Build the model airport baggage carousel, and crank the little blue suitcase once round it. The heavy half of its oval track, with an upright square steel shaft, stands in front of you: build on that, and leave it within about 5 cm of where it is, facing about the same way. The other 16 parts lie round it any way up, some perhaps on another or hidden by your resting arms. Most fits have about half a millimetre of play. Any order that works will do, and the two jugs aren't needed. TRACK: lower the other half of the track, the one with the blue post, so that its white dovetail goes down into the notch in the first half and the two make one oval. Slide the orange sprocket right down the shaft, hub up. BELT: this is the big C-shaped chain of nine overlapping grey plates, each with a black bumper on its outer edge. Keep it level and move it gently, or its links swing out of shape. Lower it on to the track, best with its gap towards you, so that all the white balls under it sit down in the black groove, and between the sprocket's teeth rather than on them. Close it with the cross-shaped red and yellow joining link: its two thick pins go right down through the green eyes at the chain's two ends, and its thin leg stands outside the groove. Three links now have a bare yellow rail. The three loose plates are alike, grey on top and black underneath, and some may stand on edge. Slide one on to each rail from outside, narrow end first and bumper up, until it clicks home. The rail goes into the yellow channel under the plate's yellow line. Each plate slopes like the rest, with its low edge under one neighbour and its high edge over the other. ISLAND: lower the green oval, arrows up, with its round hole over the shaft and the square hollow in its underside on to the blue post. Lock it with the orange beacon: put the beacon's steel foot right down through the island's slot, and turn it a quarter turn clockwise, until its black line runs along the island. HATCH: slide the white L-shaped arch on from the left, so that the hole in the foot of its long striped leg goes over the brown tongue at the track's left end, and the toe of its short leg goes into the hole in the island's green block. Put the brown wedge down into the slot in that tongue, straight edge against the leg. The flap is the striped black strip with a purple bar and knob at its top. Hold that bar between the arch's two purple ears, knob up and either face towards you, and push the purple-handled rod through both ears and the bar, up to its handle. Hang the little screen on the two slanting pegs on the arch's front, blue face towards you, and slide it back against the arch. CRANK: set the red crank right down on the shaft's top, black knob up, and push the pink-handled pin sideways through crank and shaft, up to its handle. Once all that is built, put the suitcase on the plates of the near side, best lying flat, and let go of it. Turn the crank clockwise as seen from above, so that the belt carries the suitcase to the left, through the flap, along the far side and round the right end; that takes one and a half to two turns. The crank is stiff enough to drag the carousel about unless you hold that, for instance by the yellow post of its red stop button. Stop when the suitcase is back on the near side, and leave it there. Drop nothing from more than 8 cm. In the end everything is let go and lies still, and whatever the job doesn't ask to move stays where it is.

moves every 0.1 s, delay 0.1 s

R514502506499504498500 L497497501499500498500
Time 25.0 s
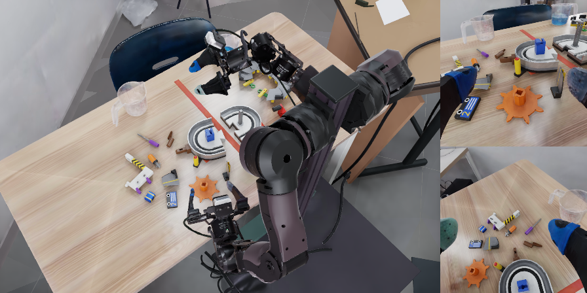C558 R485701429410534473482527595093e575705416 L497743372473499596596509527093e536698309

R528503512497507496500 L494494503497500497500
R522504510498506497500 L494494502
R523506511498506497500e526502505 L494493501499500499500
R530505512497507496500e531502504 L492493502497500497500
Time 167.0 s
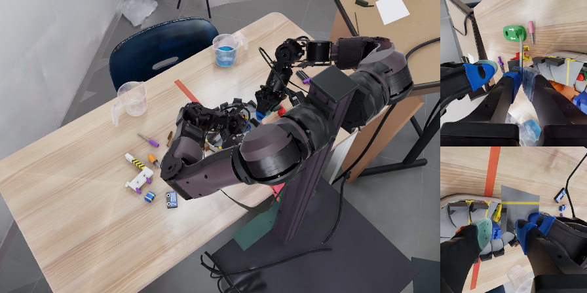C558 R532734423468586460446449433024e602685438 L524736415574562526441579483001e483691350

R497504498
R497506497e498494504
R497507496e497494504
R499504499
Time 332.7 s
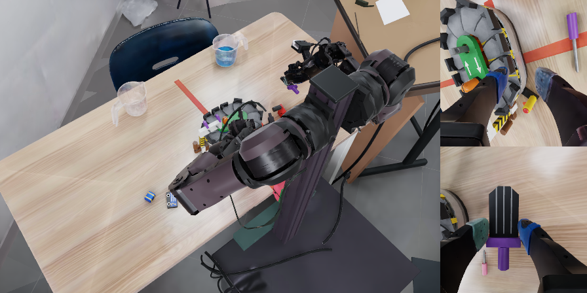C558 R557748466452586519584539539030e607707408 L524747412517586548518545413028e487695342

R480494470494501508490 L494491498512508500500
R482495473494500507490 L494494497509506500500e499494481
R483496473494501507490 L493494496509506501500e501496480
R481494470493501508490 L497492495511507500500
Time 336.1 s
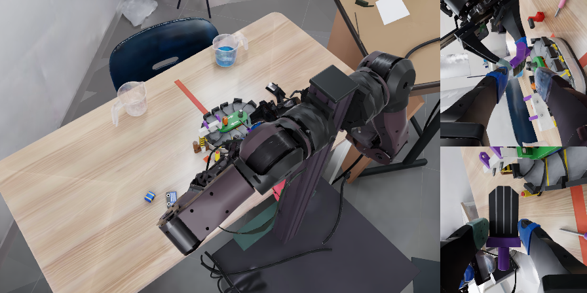C558 R524735415416555494554584508030e607709383 L522730397550533580487594469028e486680317

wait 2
L504503506
L508505512500499499500
L507501511
L506500511
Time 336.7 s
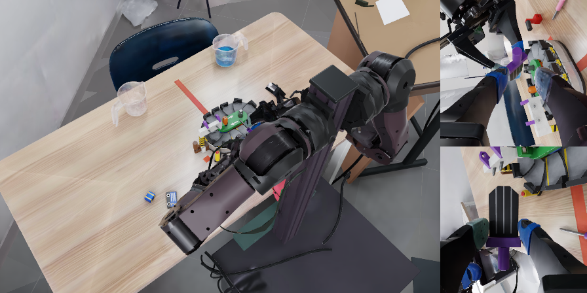C558 R524735415416555494554584508030e607709383 L525731399551533580489594468028e487683318

L505502511501499500500
L506501512
L503501508
L502500507
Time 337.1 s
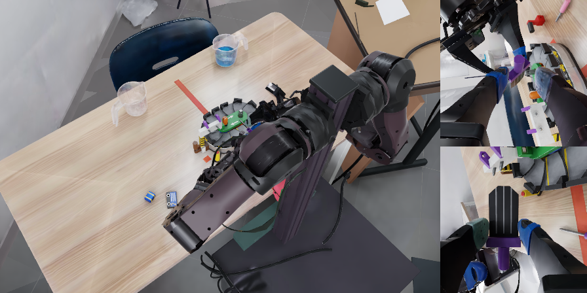C558 R524735415416555494554584508030e607709383 L527732402550533580489594469028e488686320

L502501507
L503501508
L502500506
L502500506
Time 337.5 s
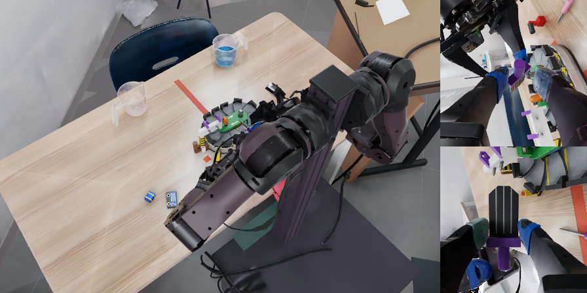C558 R524735415416555494554584508030e607709383 L528733404550533580489594469028e488688321

L503501507
L502500506
L500499504501499500473
L499499502501499500473
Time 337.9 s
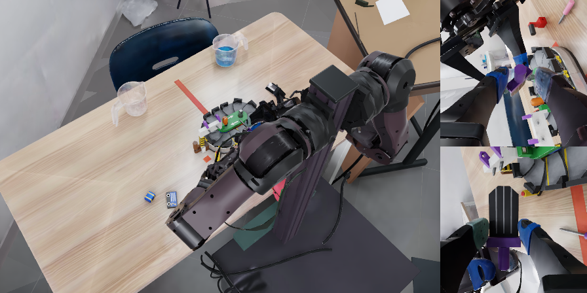C558 R524735415416555494554584508030e607709383 L528733405550532580489594469014e489689322

L500499502501500500487
L499500502500500500490
L499500501500500500490
L499500501500500500490
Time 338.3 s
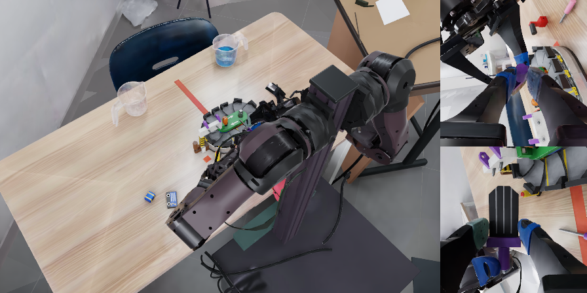C558 R524735416416555495554584508030e607709383 L528733406550532580489595469011e489689322

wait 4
R500500500500500501514
R500500500500500501512
R501501500500500500509
hold
hold
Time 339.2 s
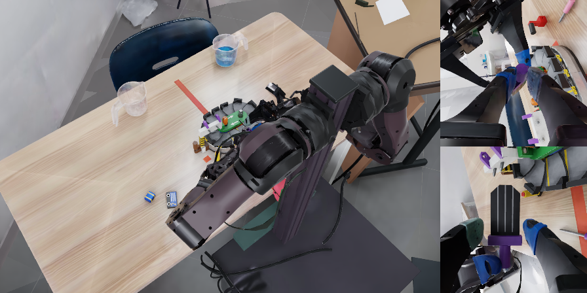C558 R524735415416554495554584508040e607708382 L528734406550532580489594469011e489689322

hold
R505497501
R509494501
R513492501
R515491501
R519489501
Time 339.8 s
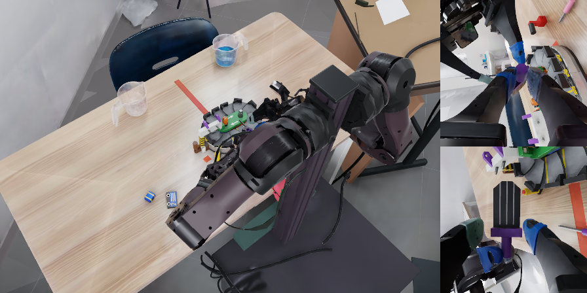C558 R528732416416554495553584508040e610707382 L528734406550532580489594469011e489689322

R521488501
R514494501
R506499501
hold
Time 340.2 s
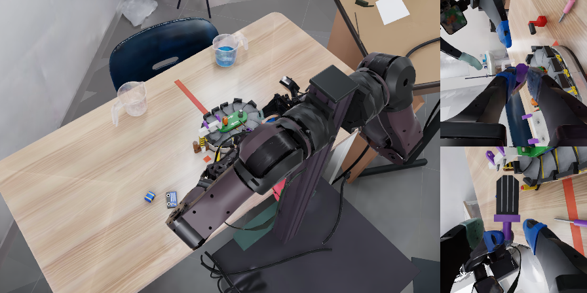C558 R533729416416554495553584509040e614705381 L528734406550532580489594469011e488689322

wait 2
R502504499504496501494 L494493501498496496490
R503507499508492502494 L487486502496493492490
R506514498510489502500 L480484502495491489490
R507516498512487503500 L476485501494490488490
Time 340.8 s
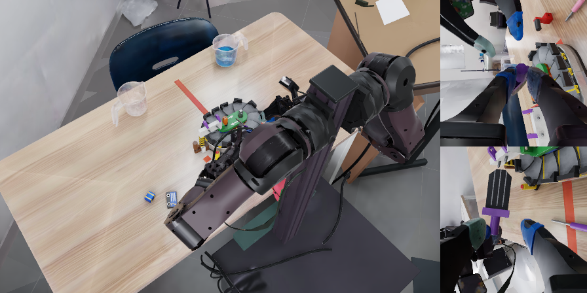C558 R533730415415551491548585522035e616704382 L524729407546530583503593465011e488687321

R507518498513487502500e502499503 L475487502493489487490
R507518497514487502500e501500503 L475489502493489487490
R505516498513487503500 L475490502493490487490
R505515499513487503500 L475491502493490487490
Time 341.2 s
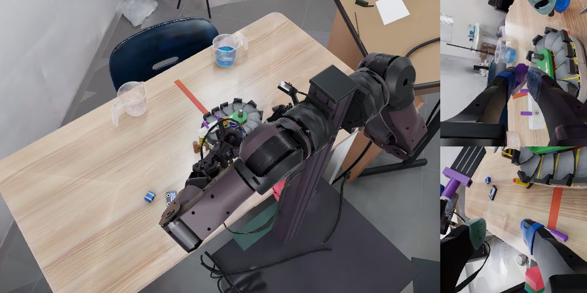C558 R536737414414549485538580546035e617704384 L515725408539530587528586458011e486683319

R505516499514487503500 L475491503494489487490
R504515499514486504500 L476492503494489487490
R505515498514486504500 L476494502493490487490
R505515499514487504500 L475495502493490487490
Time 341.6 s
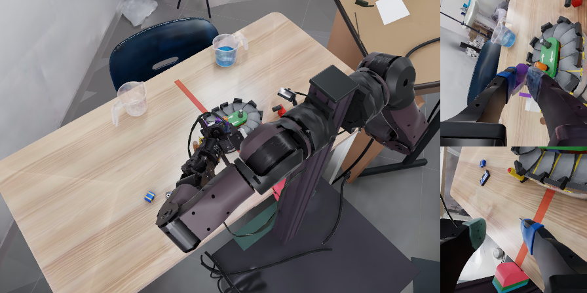C558 R539743414415548478523570568035e619704388 L505721409531531590552574456011e485679318

R504515498514486503500 L475496503494489487490
R504515498514486503500e505497521 L474497503493489487490
R503513499514487504500e509493531 L474499502493489487490
R507516499514485503500 L473499502494488487490
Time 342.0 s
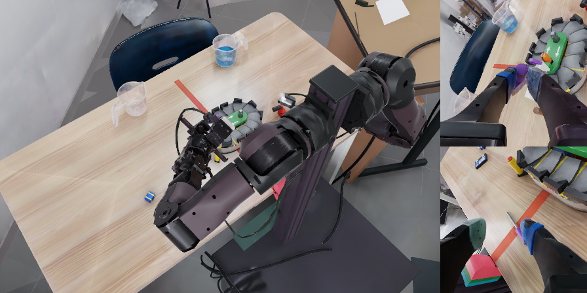C558 R540748413416548473505555583035e620703395 L496720411524534591572556460011e485678318

R508516499514484502500 L474501502493489487490
R507516500515485502500 L475501503493489487490
R506515500515485503500 L474502503493489487490
R506514500514485503500e496495523 L475503503494489486490
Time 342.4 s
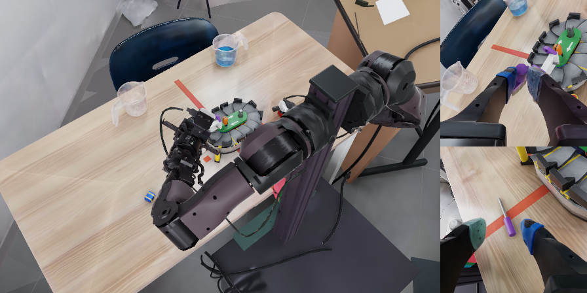C558 R542754412420550467485537592035e621700405 L486721411517540590588536468011e484678318

R506515501514486503500 L474504504494489487490
R505514502514487503500 L477505504494490487490
R502509502509493502500 L485502503497493492490
R501507502507494502500e496495516 L488502503498495494490e502508503
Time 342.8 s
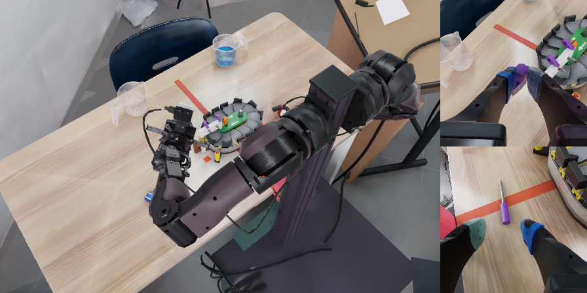C558 R544759411424553462468520592035e620699411 L477723412511544589596518479011e484679320

R502507501508493502500e496494519 L489505502497495492490e502509503
R505509502508492500500 L488506501497494492490
R502506503506494501500 L492506500497496494490
R501505502505495501500 L493504502498497496490
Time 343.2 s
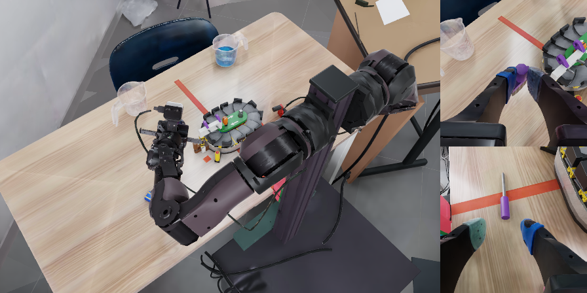C558 R545762411426554460459511590035e619697415 L473725413509547588599508485011e484681321

R500504502505496501500e496496511 L494503502499497496490
R500503501504497501500e496495512 L494504502499497496490
R502504502504496501500 L494504501498498497490
R501504504504496501500 L495504501498498497490
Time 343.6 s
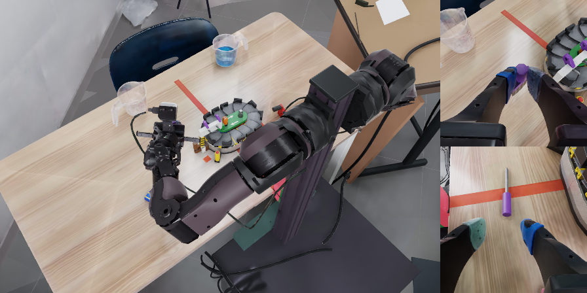C558 R546763411427555459454506589035e617697418 L471727413508549587599503490011e484682322

R501503503503498500500 L497502501
R499501502
hold
hold
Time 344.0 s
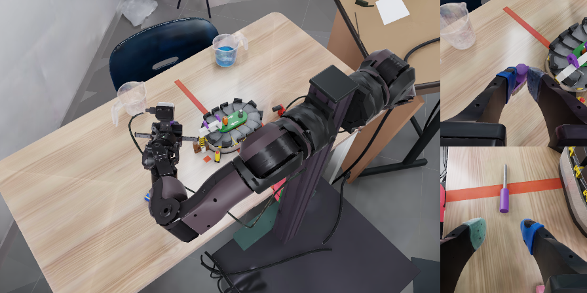C558 R546764411428556459453504588035e617697419 L470728413507550586600501491012e484683323

hold
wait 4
R494504496
R489508492
R489505492
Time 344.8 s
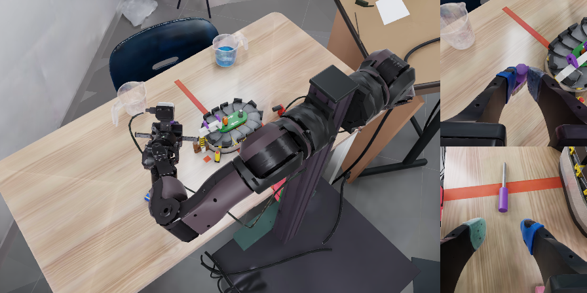C558 R544765411428556459453503588035e616698418 L470728413508550586600501491012e484683323

R490504493
R491506495
R490506494
R493503496e494501505
